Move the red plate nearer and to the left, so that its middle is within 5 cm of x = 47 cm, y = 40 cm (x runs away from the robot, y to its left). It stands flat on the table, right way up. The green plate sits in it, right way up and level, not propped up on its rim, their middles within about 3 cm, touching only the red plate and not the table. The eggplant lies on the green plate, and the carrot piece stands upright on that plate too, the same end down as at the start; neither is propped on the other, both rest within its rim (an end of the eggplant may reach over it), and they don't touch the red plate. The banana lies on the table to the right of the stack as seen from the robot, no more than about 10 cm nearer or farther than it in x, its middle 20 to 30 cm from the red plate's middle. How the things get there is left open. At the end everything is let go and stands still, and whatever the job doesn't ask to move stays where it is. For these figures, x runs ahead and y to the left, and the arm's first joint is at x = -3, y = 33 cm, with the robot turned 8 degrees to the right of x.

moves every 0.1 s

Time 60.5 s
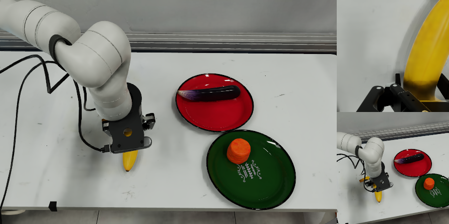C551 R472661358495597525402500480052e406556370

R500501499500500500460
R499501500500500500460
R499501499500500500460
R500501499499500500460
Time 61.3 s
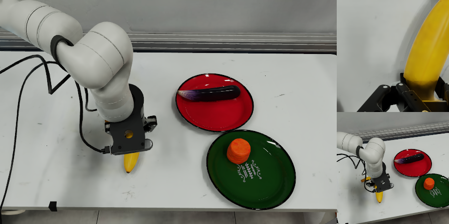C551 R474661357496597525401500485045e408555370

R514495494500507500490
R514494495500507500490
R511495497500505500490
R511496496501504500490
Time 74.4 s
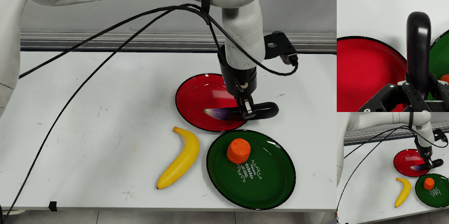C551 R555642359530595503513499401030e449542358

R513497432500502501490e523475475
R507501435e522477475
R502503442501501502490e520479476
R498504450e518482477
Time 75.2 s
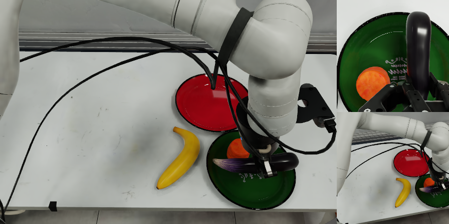C551 R556644323527596503512500401030e459529344

hold
hold
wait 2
R500505500
R500510501
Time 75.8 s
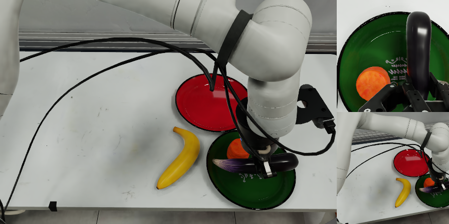C551 R556645323527596503512500401030e460529344

R500513500
R500513500
R500513499
R499513500
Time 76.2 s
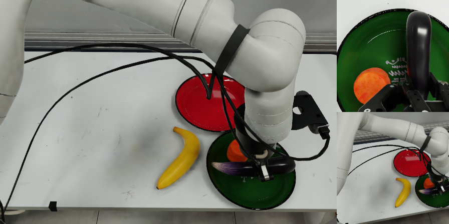C551 R556650324527596503512500401030e461531345

R499513499
R500513500
R500514499
R499514499
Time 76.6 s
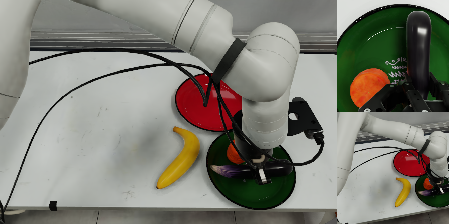C551 R556655324527596503512500401029e462533346

R499511499
R500509500
R500506500
R499505499
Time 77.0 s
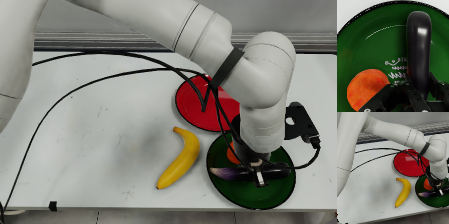C551 R556658324527596503512500401029e463534346

R500503499500500501514
R500502499500500501514
R500501499500500500512
hold
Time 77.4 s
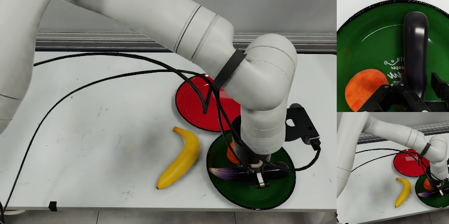C551 R556658323526596503512500401042e463534346

hold
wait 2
R500494501
R500488501
R501484500
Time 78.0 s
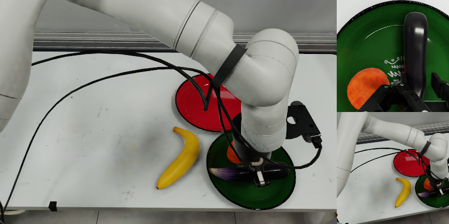C551 R555656323526597503512500401042e462534346

R501489500
R501489500498498500500
R500487500497497499500
R501484501497496498500
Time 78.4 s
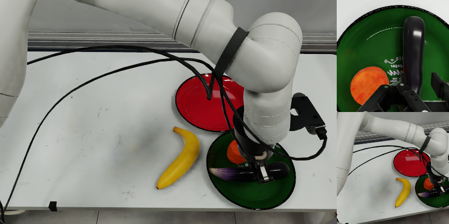C551 R556651323527596501515497401042e461532346

R500484501497496499500
R501485501497497499500
R501486500495495498483
R501485500493492497483
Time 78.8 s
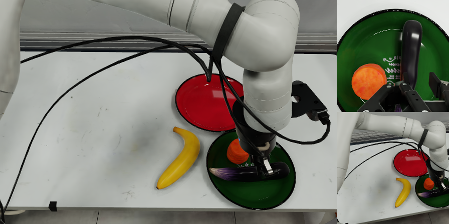C551 R556645323529596497522491403032e457531348

R501484501492491497489
R501489501494494498500
R500495501498498499500
hold
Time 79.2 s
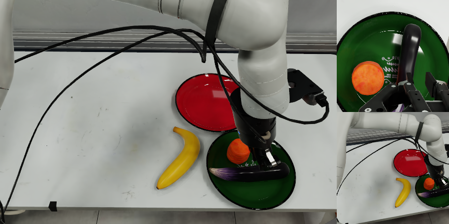C551 R556642323531595493528484405026e453532350

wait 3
R500499503499499500500e498502503
R500496514496496499500e491508510
R499493529492492498500e480517521
R494492545488488497500e469527530
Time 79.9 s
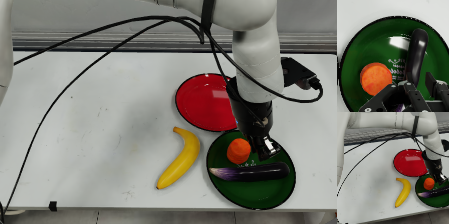C551 R556639331534593489534477409026e448537355

R488493559485485496500e459536536
R478497572482483496500e450543537
R468503580481481495500e444548535
R456510585480480495500e438551530
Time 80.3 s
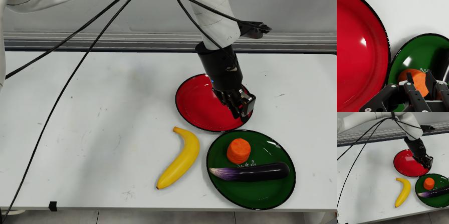C551 R547637359544587476550454426026e429552368

R444517586480479495500e436551524
R436523583482479495500e436550517
R430526575484480496500e439546510
R431526563486482496500e445539504
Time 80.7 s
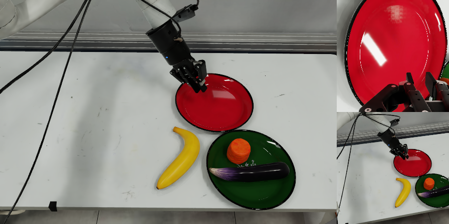C551 R522645390557576470562436455026e406570374

R437524551489485496500e453532500
R449519537492488497500e465523498
R468513521495493499500e479514498
R486506507497497500500e493506499
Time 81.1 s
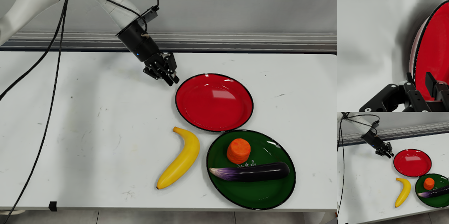C551 R505651403564572471565430470026e393579374

R498501501
hold
hold
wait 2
R503504498
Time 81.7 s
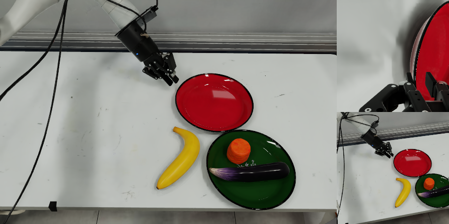C551 R505651403564571471565430471026e393579374

R506507497
R507508496
R507508496
R507509496
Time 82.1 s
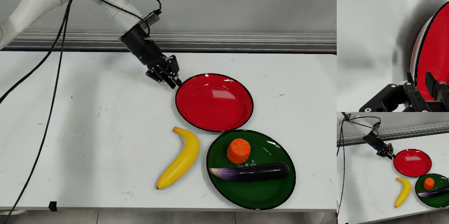C551 R508654402564571471565430471026e394580374

R507509496
R507509496
R507508496
R506507496
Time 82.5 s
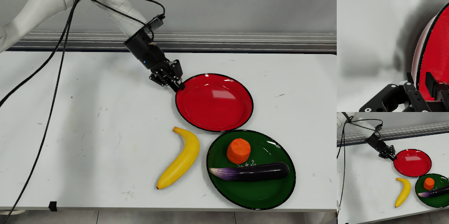C551 R511657400564571471565430471026e395582374

R505506497
R503505498
R502504498
R501502499500500500474
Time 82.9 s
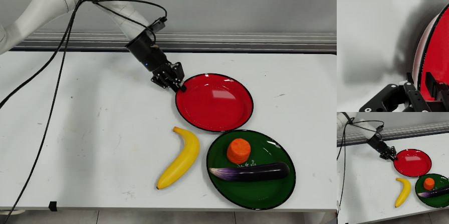C551 R512659400564571471565430471020e395582374

R500501500500500500474
R500501500501500500487
R500501500500500500494
R500500500500500500494
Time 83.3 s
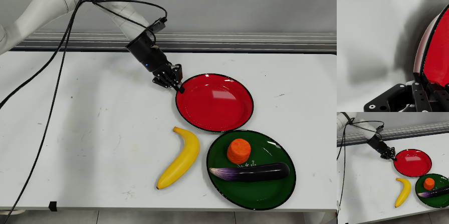C551 R512659400564571471565430470006e395582374

R500500500500500500494
R500494500
R500488500
R501489500
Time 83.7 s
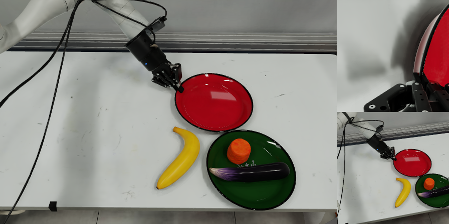C551 R511657399563572471565430471006e395581374

R502486501
R502484501
R502481501
R503484501
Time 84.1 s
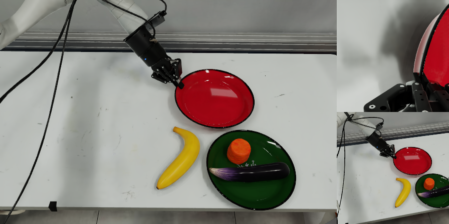C551 R511653400563572471565430471006e395579374

R503484500
R503482500
R503480501
R503483501
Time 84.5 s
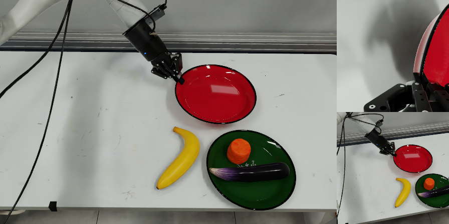C551 R511647400563572471565430471006e396576374

R502484500
R502483500
R503486501
R503491501
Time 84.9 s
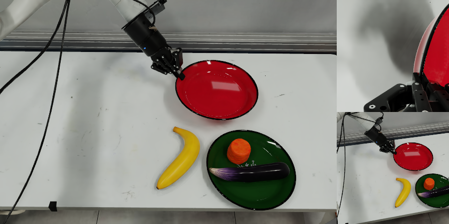C551 R511643400563572471565430470006e396574374

R502496500
R502497500
R502496500
R502496500
R501497500
hold
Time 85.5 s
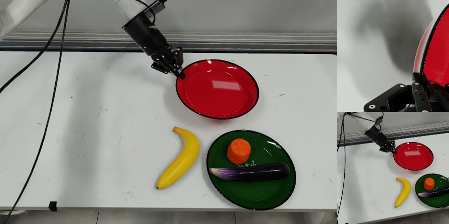C551 R512642400564571471565430470006e395574374

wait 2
R491501501e495501499
R465504502501502500494e479502496
R431508503501504501494e459505491
R403510502500504502494e443507485
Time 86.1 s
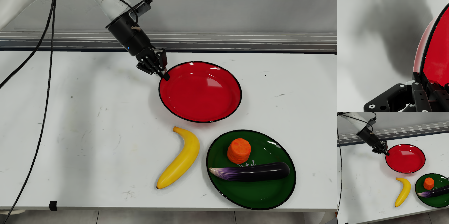C551 R494644399561572468563431465006e386575371

R389510497500504501494e434509478
R388510489499504500494e432510473
R398509483498503500494e439510471
R420506481499502499494e451508474
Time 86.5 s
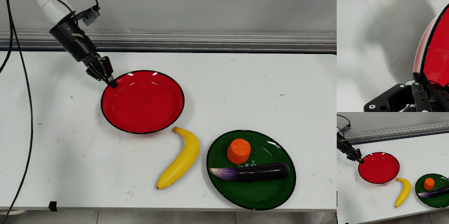C551 R453647394559572463561431461006e363579362

R449504486499501499494e468505481
R477502495e487502492
R495500499
hold
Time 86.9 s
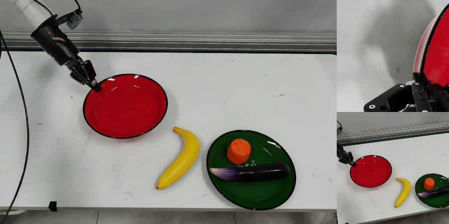C551 R444648391559571463560430461006e356580358

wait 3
R499505499
R499509499
R499512499
R499512499
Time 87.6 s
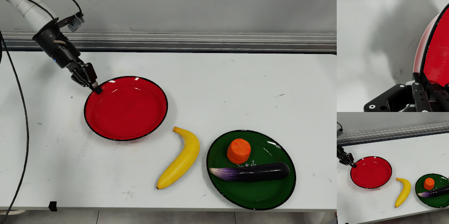C551 R445651391559571463560430461006e356581358

R499511499
R499511499
R499512499
R499512499
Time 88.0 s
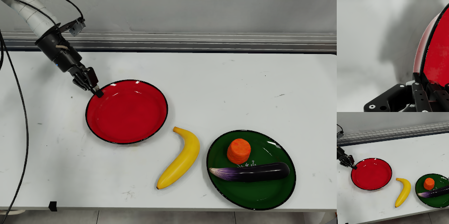C551 R445655391559571463560430461006e355582358

R499510499
R499508499
R499506499
R499505499
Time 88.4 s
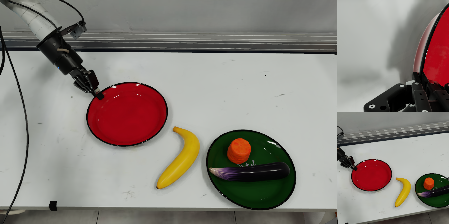C551 R445658391559571463560430461006e355583358

R499503500499500500520
R499502500499500500520
R499502500500500500515
R499503499
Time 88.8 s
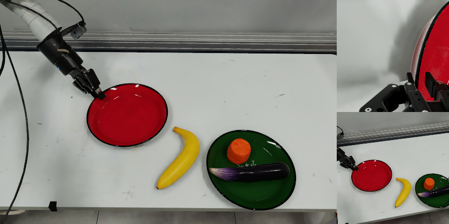C551 R445658391560571462559429461025e355583358

R498503499
R498502500
hold
R496496502
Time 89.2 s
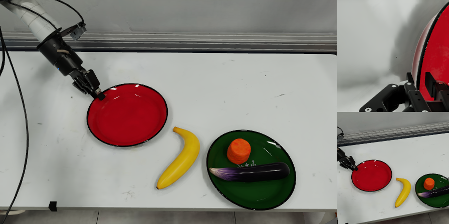C551 R444658391560571462560429462025e355583358

R493492505
R492489506
R494488506
R496490505
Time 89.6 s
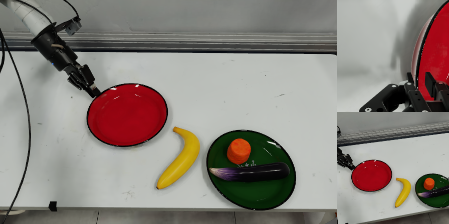C551 R441654393560571462560429462025e356582359

R499488502500504500500
R500486500500508500500
R503485501500508500500
R504485500500510500500
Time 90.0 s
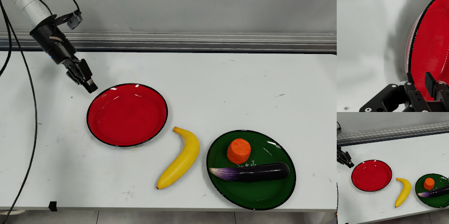C551 R439649393556571456556429456025e364579363

R503485500500513499500
R505486500500513499500e542484518
R506492500500507500500e526487510
R504496500
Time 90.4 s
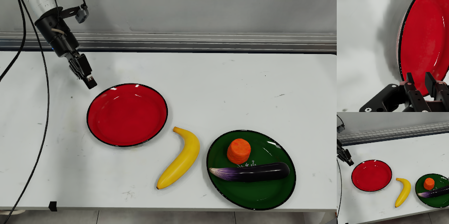C551 R440645393550570449549429449025e375576368

R502498500
hold
hold
R505500501e503500501
R518502501500500501500e509499503
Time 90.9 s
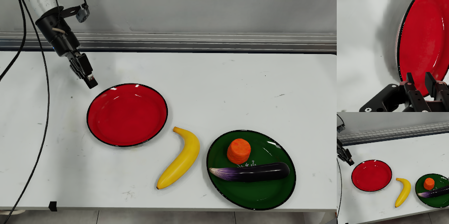C551 R442645393550570450549429450025e376575368

R538504500501501502500e517498506
R557506497502502502500e524498508
R573505493503503501500e530498510
R583505486502503501500e535498510
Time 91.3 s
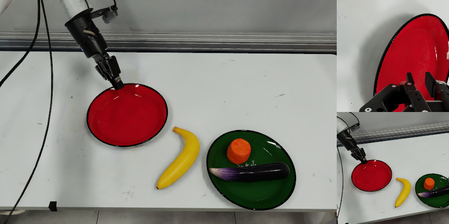C551 R466647392548573451551432448025e386574371

R591505476502503500500e540497510
R595504466501503499500e541498508
R593502457500503499500e543498507
R588501450499503499500e544499506
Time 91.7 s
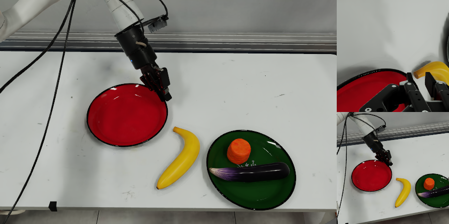C551 R503648379548573451550432447025e401573374

R580499445499504499500e542499504
R568498446498503498500e537500502
R555498450498503498500e531500501
R539499461498502499500e524501500
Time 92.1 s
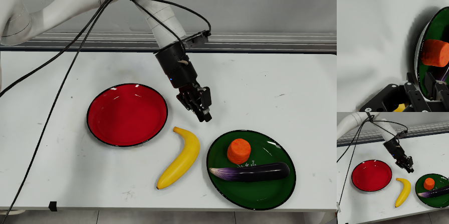C551 R529647359548571448547429447025e414573375

R523499475e516501500
R509500489e507500500
R502500497
hold
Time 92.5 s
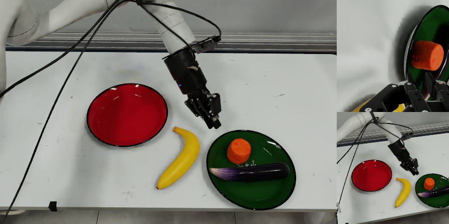C551 R533647355547570447546429447025e417573375

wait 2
R501506499
R502512498
R502515497
R502515496
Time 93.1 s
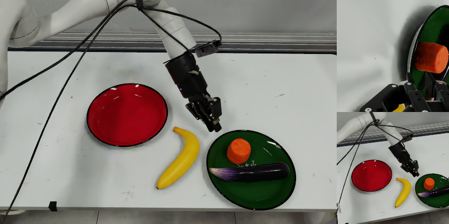C551 R534651354548570447546429447025e417575375

R503513495
R503513494
R504511494
R505510493
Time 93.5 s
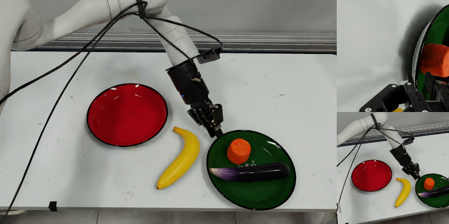C551 R535655352548570447546429447025e418577376

R505510493
R505510493
R504509494
R503507495
